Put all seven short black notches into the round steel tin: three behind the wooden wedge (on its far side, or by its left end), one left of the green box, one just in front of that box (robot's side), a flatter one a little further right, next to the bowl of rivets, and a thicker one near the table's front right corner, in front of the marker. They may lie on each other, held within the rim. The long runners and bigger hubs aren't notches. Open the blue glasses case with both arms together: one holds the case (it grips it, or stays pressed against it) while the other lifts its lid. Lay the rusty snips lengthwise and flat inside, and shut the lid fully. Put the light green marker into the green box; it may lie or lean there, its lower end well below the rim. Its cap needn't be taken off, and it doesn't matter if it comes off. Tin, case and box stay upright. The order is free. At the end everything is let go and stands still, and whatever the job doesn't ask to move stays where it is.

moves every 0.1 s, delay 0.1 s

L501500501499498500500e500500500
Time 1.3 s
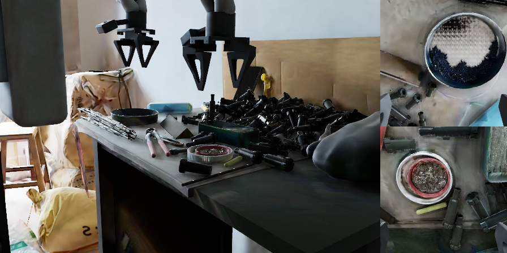C512 R515519434500600500581500559089e505431359 L462511510497600496437501577089e381445524

R497503499 L506499505497492500500e501500500
R497503499 L512498509492485499500e503501501
R498502500 L517500513488477499500e504503501
R498502500 L523498518485471499500e506504501
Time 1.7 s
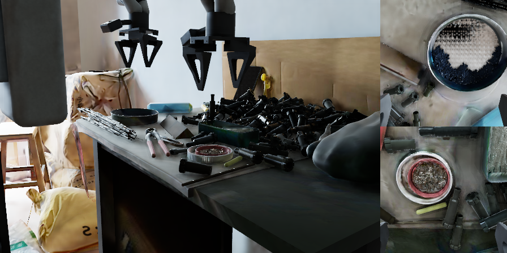C512 R515519434500600500581500559089e505431359 L465511512498599486423508563089e382446525

R498501499 L527498523483466499500e508505502
R499501500 L530498531481461500500e509505502
L530499538479458501500e511505502
L528501546479455501500e512505502
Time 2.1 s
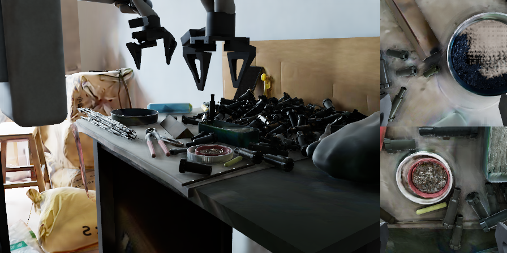C512 R515519434500600500581500559089e505431359 L475511522509593464403516518089e384448525

L525503553479452502500e512505502
L517508556478452505500e513505502
L509513557477453506500e515504502
L503515555478454507500e515503502
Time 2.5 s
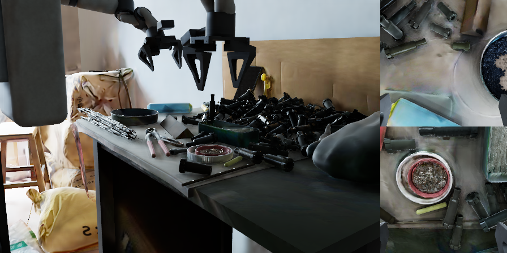C512 R515519434500600500581500559089e505431359 L483515544534580450415504447089e389450526

L496517552478455509500e515503501
L490518545479459509500e515502501
L485520537480462510500e515501501
L483519529481466510500e514501501
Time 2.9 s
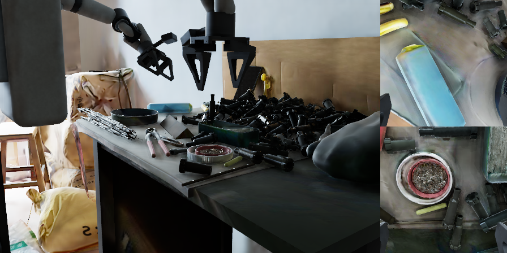C512 R515519435500600500581500559089e505431359 L479523564555570455465470411089e394451526

L484515522483471508500e513500500
L485512517485476507500e512500500
L487510512488481507500e511500500
L492506508491487505500e508499500
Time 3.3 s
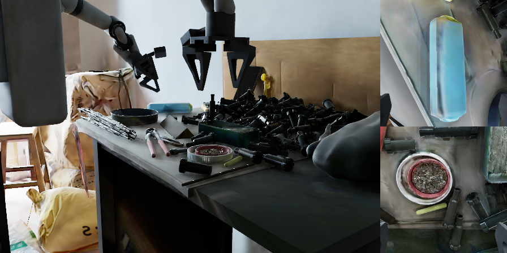C512 R515519435500600500581500559089e505431359 L471530572564567462509444417089e399452526

L497502504495493503500e506499500
L500499502499497501500e502498500
L501497502
L499499503
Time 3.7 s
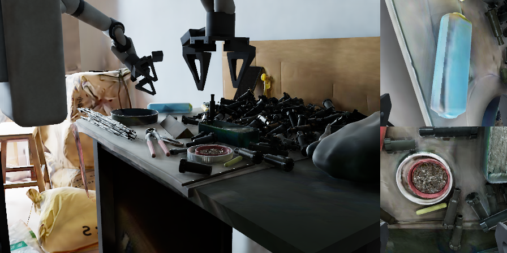C512 R515519435500600500581500559089e505431359 L470531573565566462515440421089e400452526

L498500503
L498499503
L499499503
L500499502
hold
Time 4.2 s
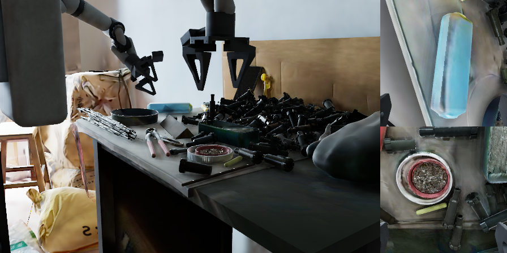C512 R515519435500600500581500559089e505431359 L470531573565567463515441421089e400452526

hold
hold
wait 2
R501503497501492500460
R502506494502484500460
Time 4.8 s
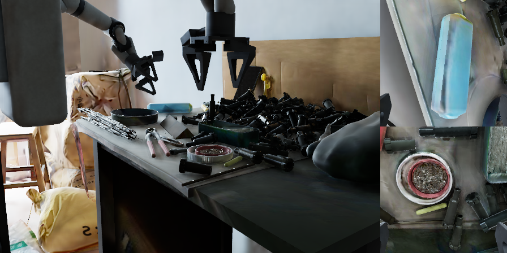C512 R514519435499600501579500561081e504431358 L470531573564567463515441421089e400452526

R504508487500483500460
R507508486500484499465
R505507489501482500480e491485496
R505508488501482500495e492486497
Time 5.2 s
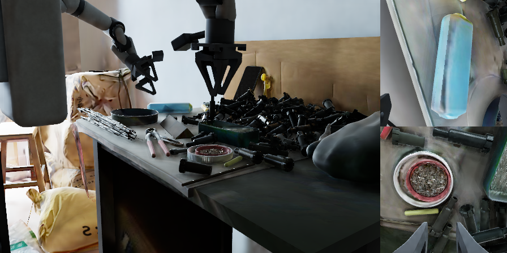C512 R513523433497600503560500580020e501428355 L470531573564567463515441421089e400452526

R510504493502483497500
R508504494503482498500
R504507491502482500500
R507508488501483499500
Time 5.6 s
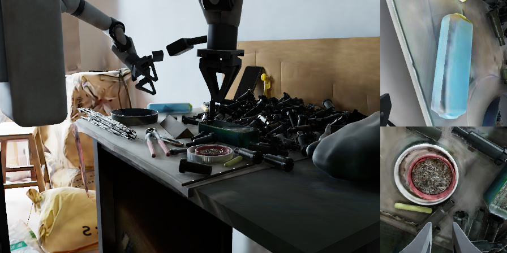C512 R515525430497600505533496594017e499425354 L470531573564567463515441421089e400452526

R506508491502483499500
R504508491502483500500
R505508490502483499500
R506507491502482499500
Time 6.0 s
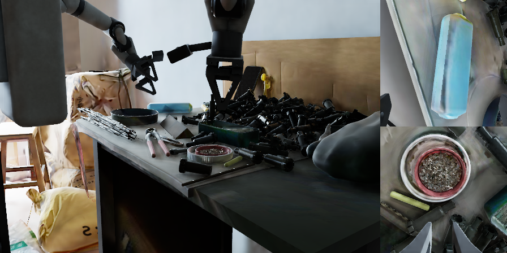C512 R516528428496600507510493599017e499425354 L470531573564567463515441421089e400452526

R505508491502482500500
R505508492502483500500
R503508493502482500500
R502507495502481500500
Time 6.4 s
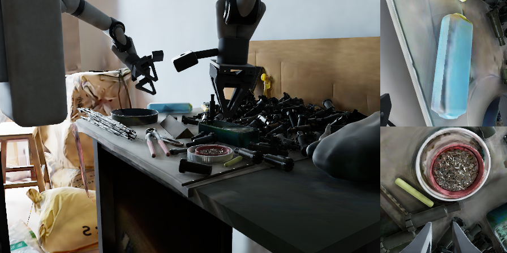C512 R518531424494600508483491598017e500426354 L470531573564567463515441421089e400452526

R503507495502482500500
R503508494502482500500
R503508494502482500500
R502508494502482500500
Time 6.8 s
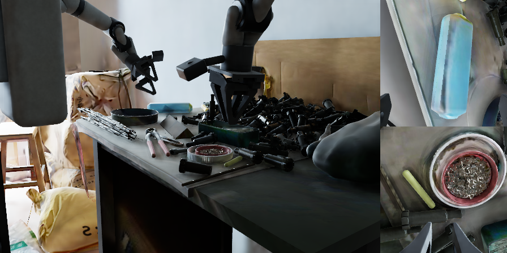C512 R519534421493599509457489590017e502428356 L470531573564567463515441421089e400452526

R502508494503481500500
R502508493502481501500
R502508493502482501500
R502508495502482500500
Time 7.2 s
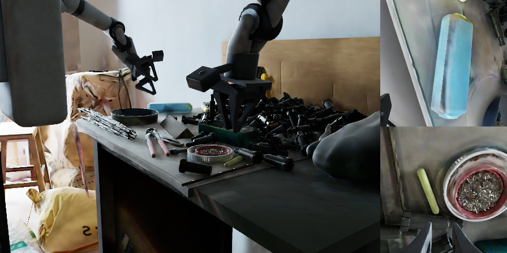C512 R521537418490599510432486572017e504431358 L470531573564567463515441421089e400452526

R500509494501484500500
R500510495501485501500
R500509497501492501500
R499508499
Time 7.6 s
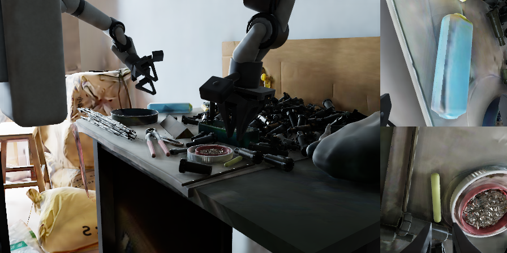C512 R521540417488599509419485557017e505434359 L470531573564567463515441421089e400452526

R499507500
R500506500
R500506500
R500506500
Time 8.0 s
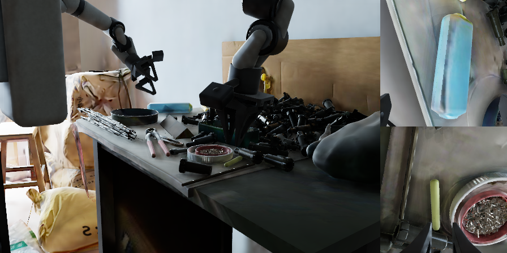C512 R520543417487599509419484556017e506436359 L470531573564567463515441421089e400452526

R500507500
R500505500
R501503499
R502501499
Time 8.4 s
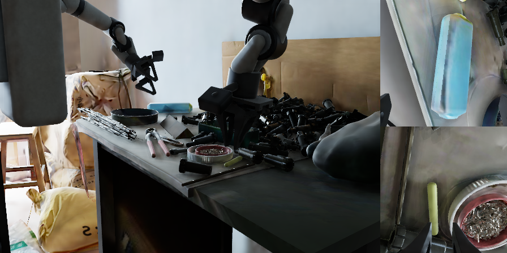C512 R520544417487599509419484556017e506437360 L470531573564567463515441421089e400452526

R502501499
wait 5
R504503498500500501500
R507506497500500503500
R504508499
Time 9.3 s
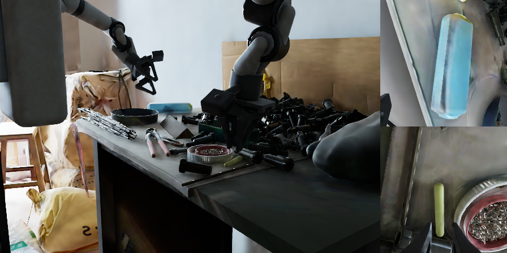C512 R522546416487599509419484557017e506438360 L470531573564567463515441421089e400452526

R498508501
R495508502
R498505501
R499504501
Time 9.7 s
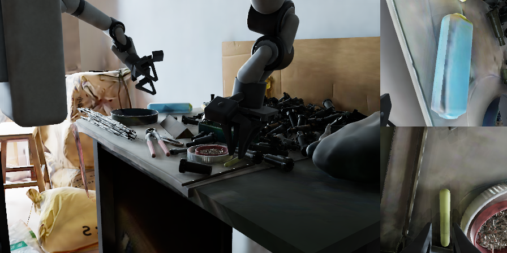C512 R522549416485598509419483557017e507440361 L470531573564567463515441421089e400452526

R499504501
R499505501
R499505501
R499504501
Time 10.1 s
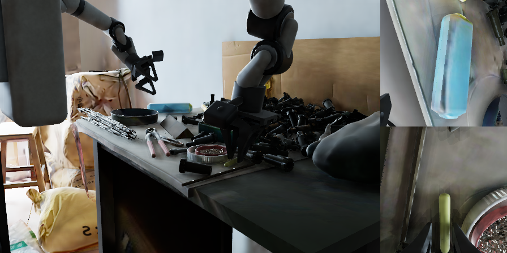C512 R521550416485598509419483557017e507441362 L470531573564567463515441421089e400452526

R500503500
hold
hold
hold
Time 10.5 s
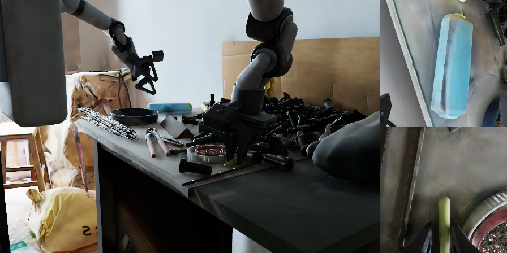C512 R521551416485598509419483556017e508442362 L470531573564567463515441421089e400452526

R500501500500500500483
R500501500500500500483
R499500501500499500494
R499500501500499500494
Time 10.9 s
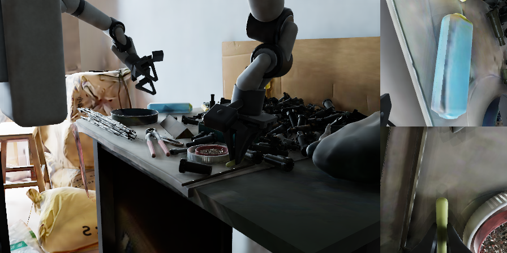C512 R522552416485599509419483556007e508442362 L470531573564567463515441421089e400452526

R499500501500500500494
hold
R498500501
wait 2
R498500495
R496499490
R494496487
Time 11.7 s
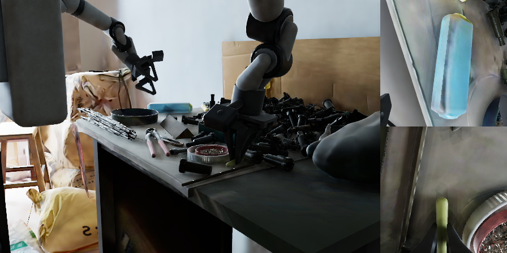C512 R521551416486598510419483556007e507441361 L470531573564567463515441421089e400452526

R495493483
R501480489
R505469493
R510463498
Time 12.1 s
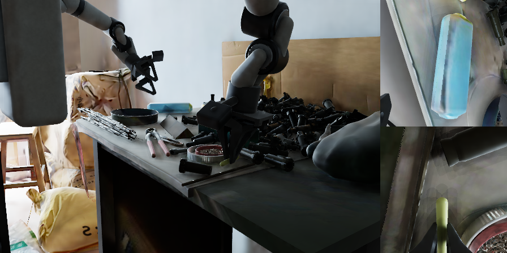C512 R519546412485599509419483556007e505437359 L470531573564567463515441421089e400452526

R509465499
R506477506500508500494
R504487513500515500494
R505495517499518499494
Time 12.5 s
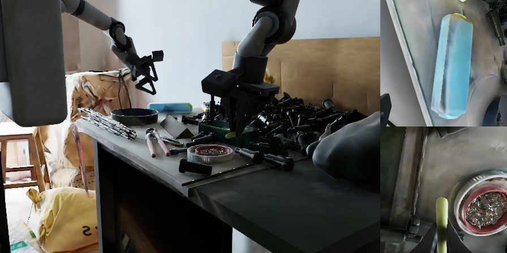C512 R521537415486598510425482564007e504432357 L470531573564567463515441421089e400452526

R505498520500519499494
R506500522500519499494
R504499523500518500494
R503500522500518500494
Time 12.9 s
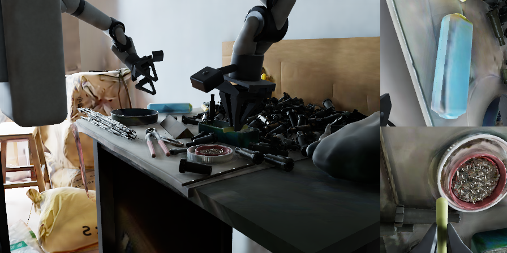C512 R522537423489598514443482580007e505432358 L470531573564567463515441421089e400452526

R503500522500519500494
R502500521499519500494
R501501522499518500494
R499501524500517500494
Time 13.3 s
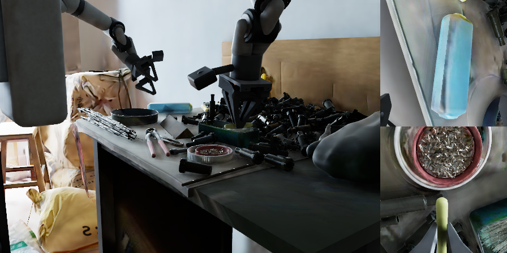C512 R525537432494599516468483593007e506434360 L470531573564567463515441421089e400452526

R499500523500518500494
R498501522500518501494
R498502522500518501494
R499501523500518501494
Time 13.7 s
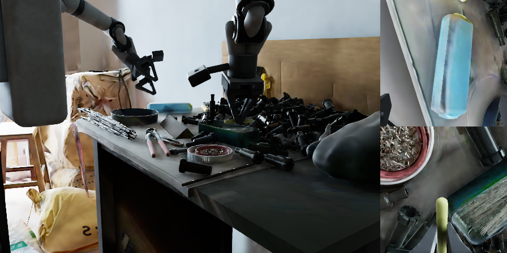C512 R526537441500599517495483598007e507436363 L470531573564567463515441421089e400452526

R498500524500518501494
R498501524500518501494
R499500525501518501494
R499502523501518500494
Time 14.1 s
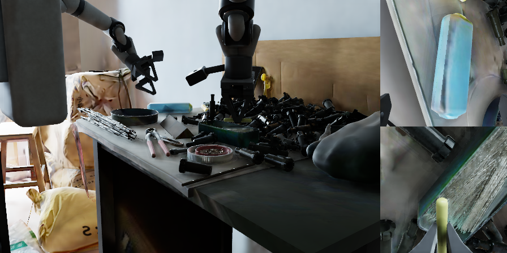C512 R527538451504599517522483596007e510441367 L470531573564567463515441421089e400452526

R499504520500517500494
R497512514500510501494
R497519510
R500523503
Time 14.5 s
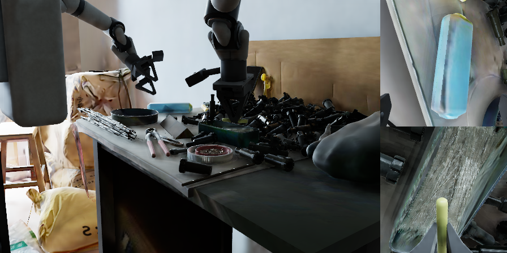C512 R526541458507598516540482590007e512448372 L470531573564567463515441421089e400452526

R502522500
R502512501501500500514
R501503501501499500512
R502498502501499499509
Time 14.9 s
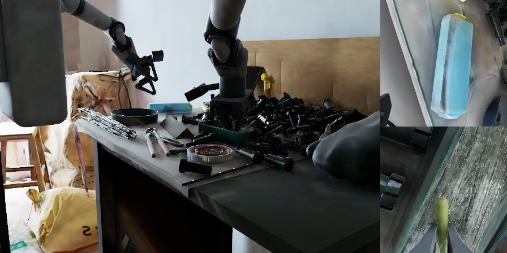C512 R525549458505599515541484590013e512452374 L470531573564567463515441421089e400452526

R503498501
R502498501
R502498501
R501488500
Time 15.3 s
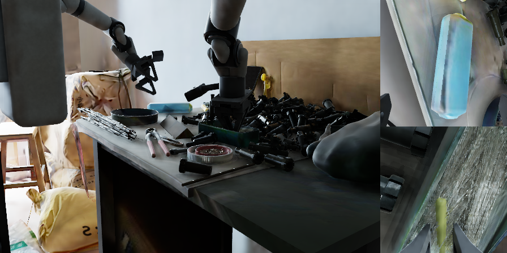C512 R525549458506599516540483590017e512452374 L470531573564567463515441421089e400452526

R501477500
R497468500500502502500
R492469497498504505500
R486472498497505508500
